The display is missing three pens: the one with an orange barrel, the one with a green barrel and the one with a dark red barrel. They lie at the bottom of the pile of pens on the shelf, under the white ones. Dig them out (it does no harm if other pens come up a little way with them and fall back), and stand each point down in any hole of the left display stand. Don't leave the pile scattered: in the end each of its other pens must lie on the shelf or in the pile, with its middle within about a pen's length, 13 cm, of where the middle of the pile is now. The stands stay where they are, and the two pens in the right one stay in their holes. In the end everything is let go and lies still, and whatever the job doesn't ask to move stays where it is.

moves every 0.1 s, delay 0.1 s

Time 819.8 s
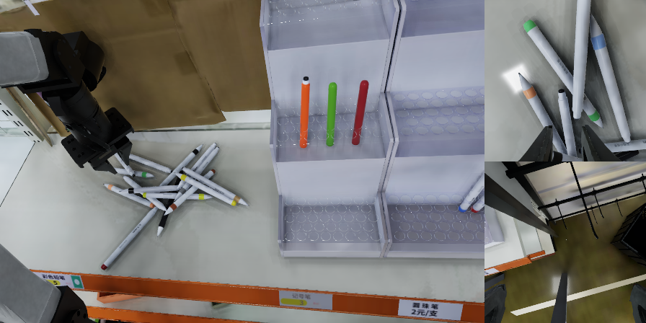C554 R602563267514590541592503462090 L417626343496600501576503565022

L497501515505503500500
L498499516506502501500
L499497517507501501500
L499496517507501501500
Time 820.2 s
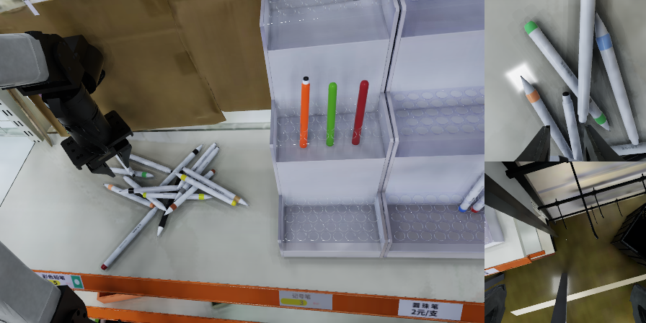C554 R602563267514590541592503462090 L416627342496600499577504564023

L499496517507501501500
L499496517507501501500
L500496516507501500500
L500496514506501500500
L500497510504500500500
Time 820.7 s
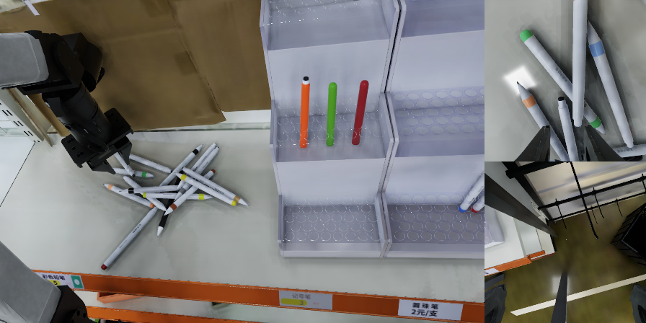C554 R602563267514590541592503462090 L416626344496600502578502563023

L500498506
L500499502
hold
hold
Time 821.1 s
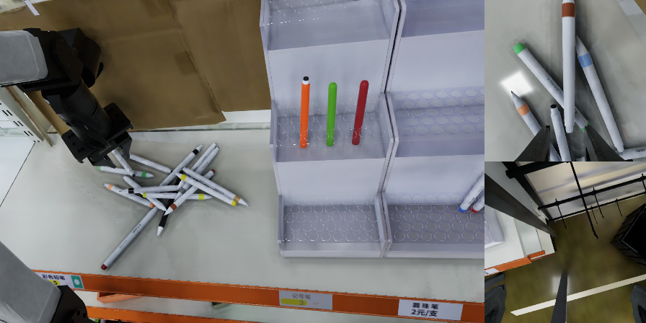C554 R602563267514590541592503462090 L416626347496600505578500563023

hold
L500502500
L499504502
L499510502
L499513502
L499513501
L499513499
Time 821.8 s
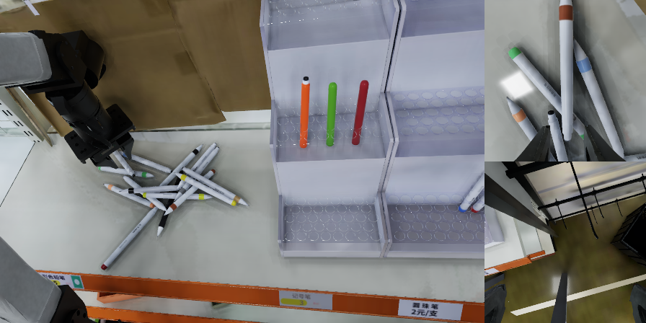C554 R602563267514590541592503462090 L416628348496600505578500563023

L499513496
L499514494
L499514494
L499514495
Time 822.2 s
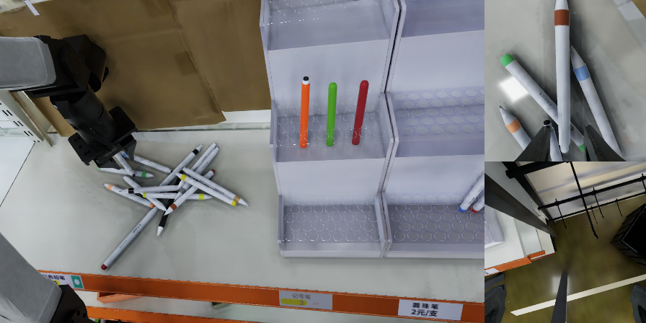C554 R602563267514590541592503462090 L416630349496600506578500563023

L499513495
L499510494
L499508494
L499506493
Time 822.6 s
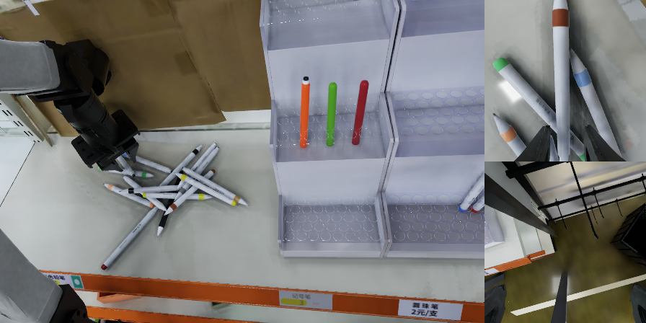C554 R602563267514590541592503462090 L416632349496600506578499563023

L499506493
L499506493
L499506493
L499505494
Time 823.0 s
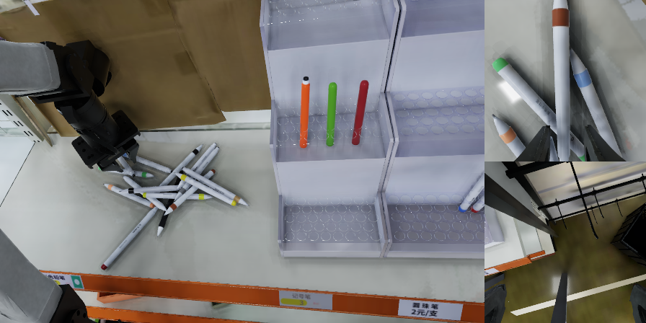C554 R602563267514590541592503462090 L416633349496600506578500563023

L499503496
L500501498
hold
hold
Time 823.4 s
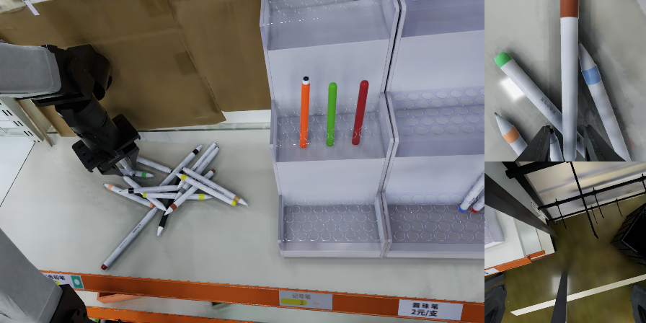C554 R602563267514590541592503462090 L415634347496600505578500563023

hold
L500500500500500500483
L500500500500500500483
L500500500500500500493
hold
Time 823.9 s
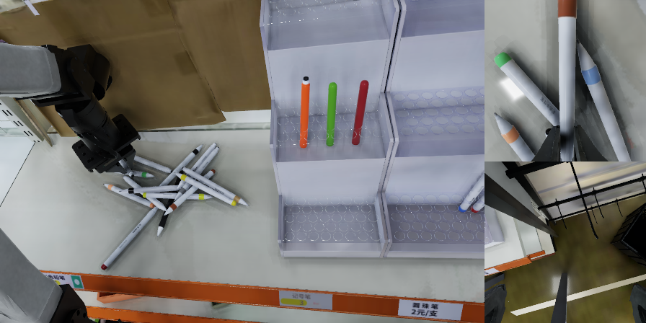C554 R602563267514590541592503462090 L416634347496600505578500563009

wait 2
L501496498
L502493497
L506493492
L509493489
L510493486
L510494487
L509494491
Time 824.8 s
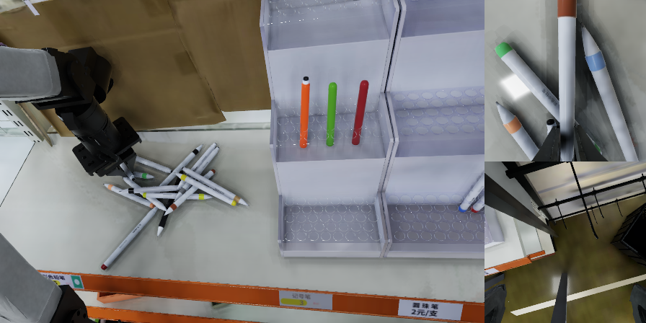C554 R602563267514590541592503462090 L417633345496600504578501563009

L508495492
L508496492
L508496491
L508497491
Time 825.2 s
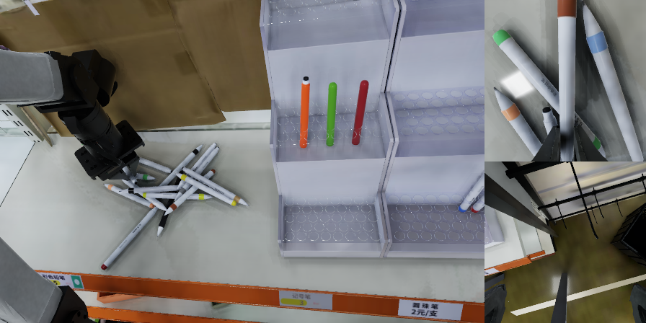C554 R602563267514590541592503462090 L418633343495600504578501563009

L506497493
L505497495
L504497496
L504497496
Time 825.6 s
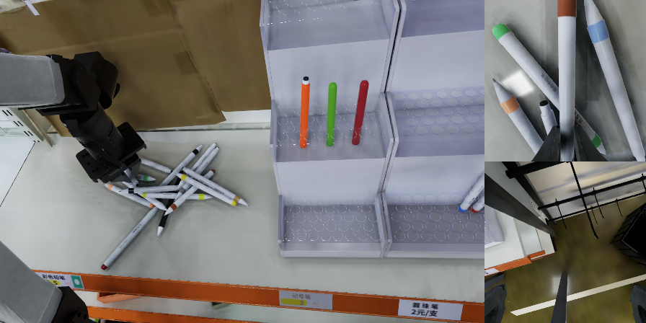C554 R602563267514590541592503462090 L419633342495600505578501563009

L504497496
L504497496
L503497496
L501497497
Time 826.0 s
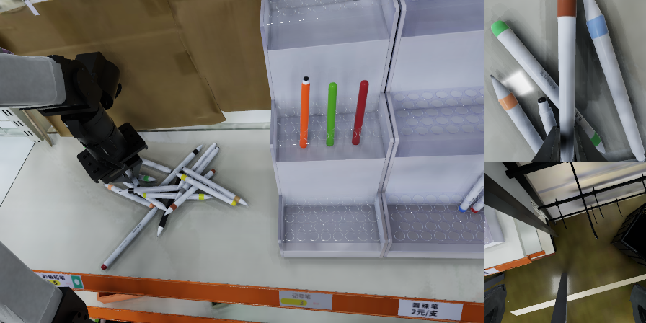C554 R602563267514590541592503462090 L420633341495600505578501563009

L500497499
L500497500
L500498501
L500498502
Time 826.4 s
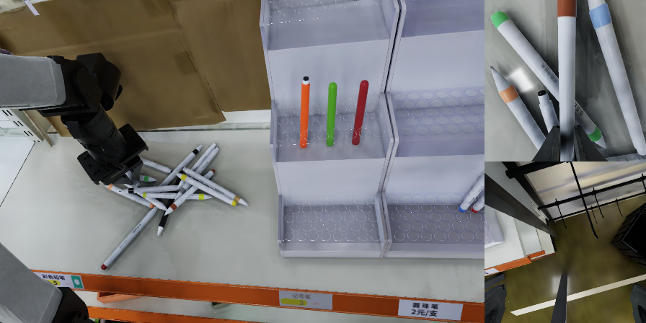C554 R602563267514590541592503462090 L420633340496600504577501564009

L500498503
L499499503
L500499503
L500499503
L500499503
L500499503
L500499503501500500512
L500499502501500500512
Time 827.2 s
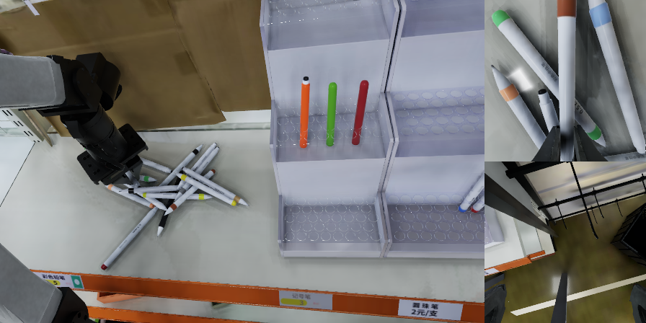C554 R602563267514590541592503462090 L420633340496600504577501564010

L500499502501500500508
L500499502
L499499502
L499499502
L500495502
L500490502
L500482502
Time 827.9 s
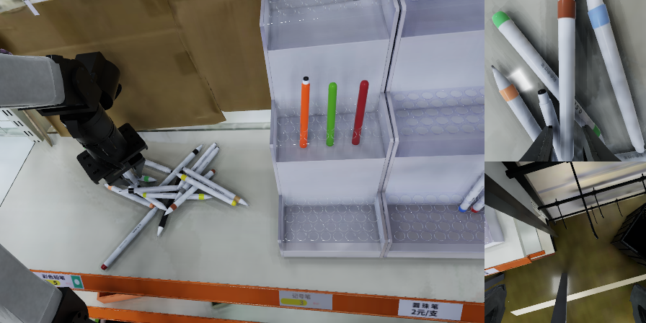C554 R602563267514590541592503462090 L420632341496600505577500564020

L499477499
L499471495
L499467492497500500500
L502461488497505501500
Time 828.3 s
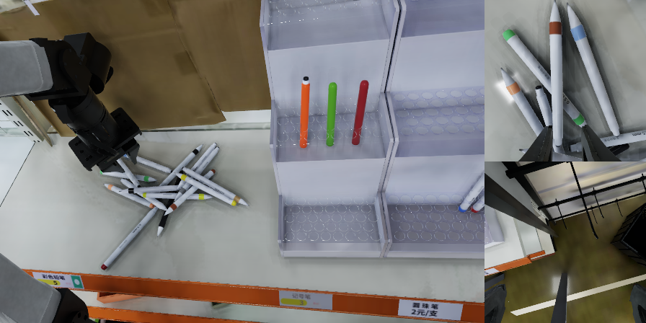C554 R602563267514590541592503462090 L420624343496600509577498564020

L504457486498509501500
L507458481500516502514
L508462479501521502514
L509465478502525503516
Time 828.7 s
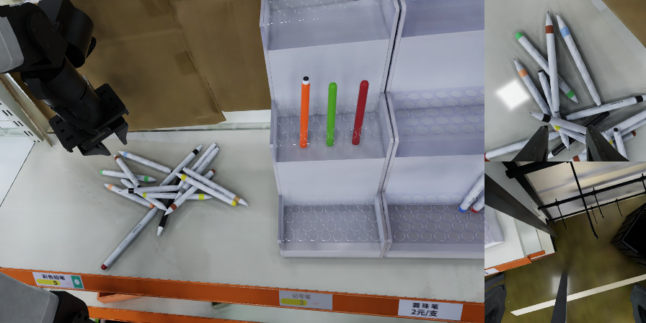C554 R602563267514590541592503462090 L422609342496599514582495557030

L510466480503527503509
L511465483504528503514
L512464484505529503510
L512464485505529503514
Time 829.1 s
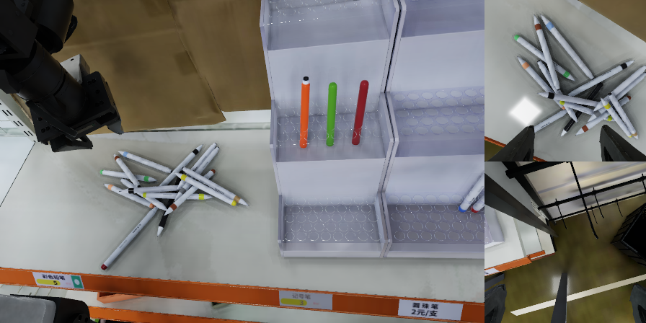C554 R602563267514590541592503462090 L425596338498597523593494536049

L512465485505529503509
L513465485505529503514
L513465485506529503509
L514465486506529503513
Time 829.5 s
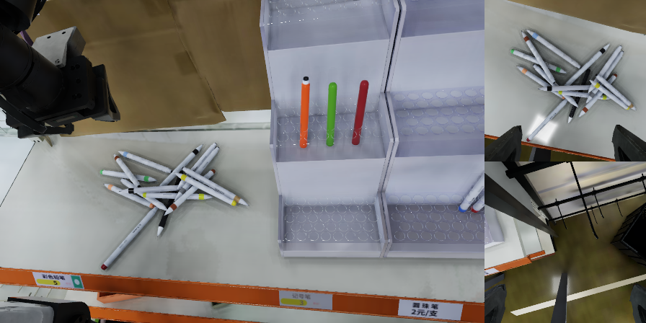C554 R602563267514590541592503462090 L429583334502595531599495510067

L514465486506529502509
L514468487505529502517
L513470487505528502513
L513476489504525502507
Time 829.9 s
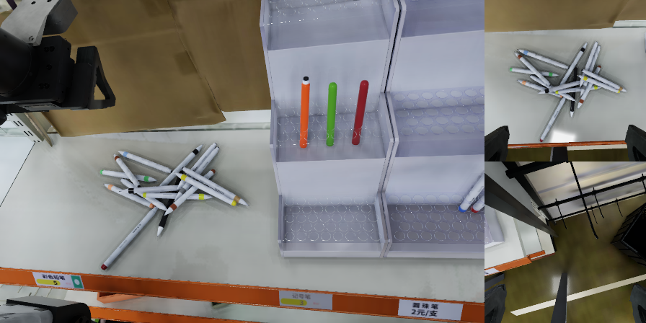C554 R602563267514590541592503462090 L432571330509592539599497484086

L512479490503522502500
L509489493501515502500
L506496497500510501500
L504502499499506500500
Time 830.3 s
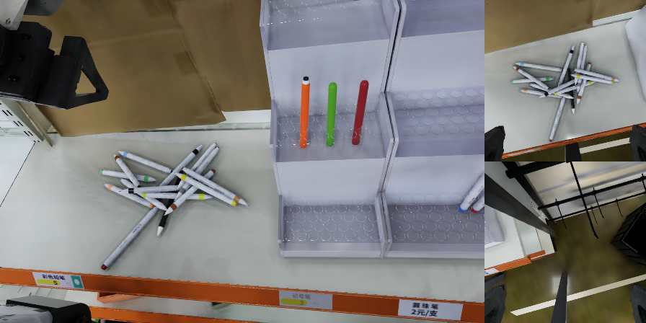C554 R602563267514590541592503462090 L434564328514590541595500467089

L504502501499505500500
L504502502499504499500
L503502502500503499500
L503501503
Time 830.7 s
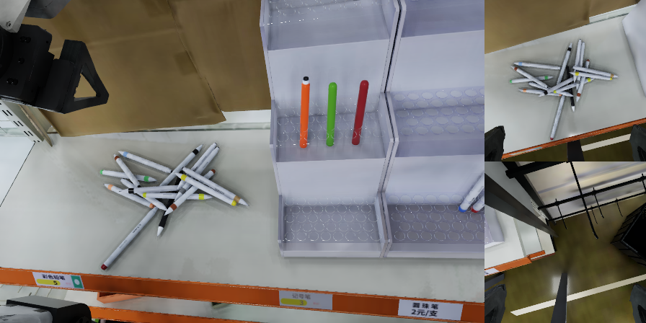C554 R602563267514590541592503462090 L435564327515590540593500464089

L502502503
L501502503
L501502503
L501502503
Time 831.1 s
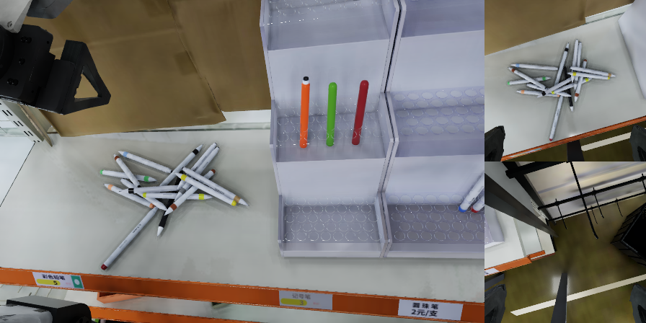C554 R602563267514590541592503462090 L435564327517590540593499462089

L500501502
L499501502
hold
hold
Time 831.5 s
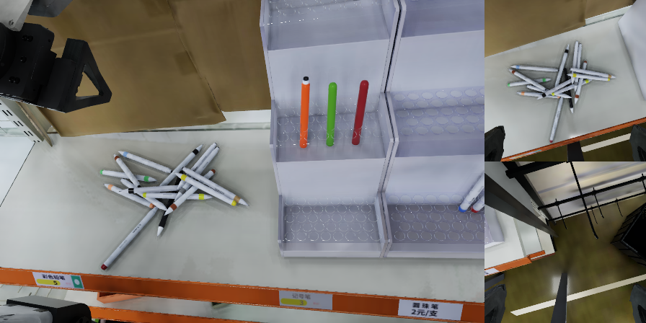C554 R602563267514590541592503462090 L436564328517590540593499462089

hold
hold
hold
hold
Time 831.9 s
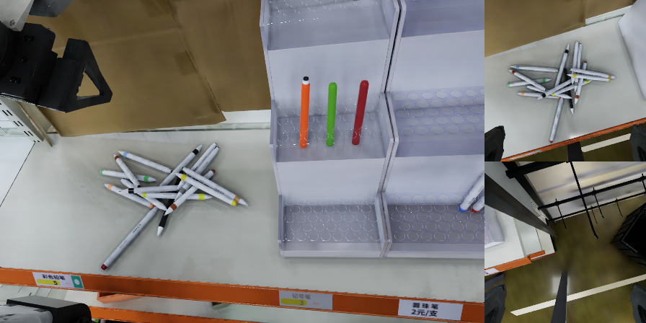C554 R602563267514590541592503462090 L436564328517590540593499462089

hold
hold
hold
hold
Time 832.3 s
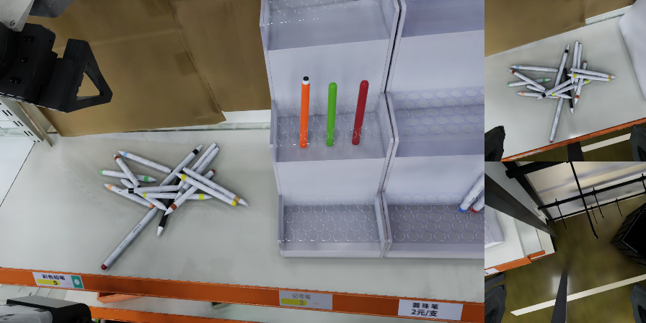C554 R602563267514590541592503462090 L436564328517590540593499462089

hold
hold
hold
hold
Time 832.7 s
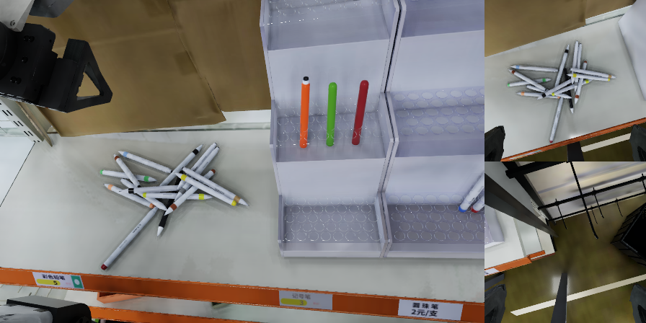C554 R602563267514590541592503462090 L436564328517590540593499462089

done
